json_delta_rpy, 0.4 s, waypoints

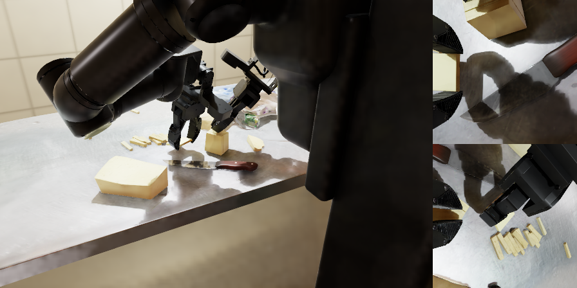R 391 8 75, 25 60 -76, 93 -37 0, 14. L 411 109 37, 26 8 -96, -36 93 -2, 52. Camera -426 426 504, 79 -40 -47, -45 -89 0

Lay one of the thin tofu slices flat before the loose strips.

{"right": {"rotation": {"roll": 0.1, "pitch": 0.0, "yaw": 0.1}, "grip": 0.14}, "left": {"position": {"x": 0.5, "y": -1.1, "z": -21.6}, "rotation": {"roll": 1.5, "pitch": -0.3, "yaw": -1.5}, "grip": 0.48}}
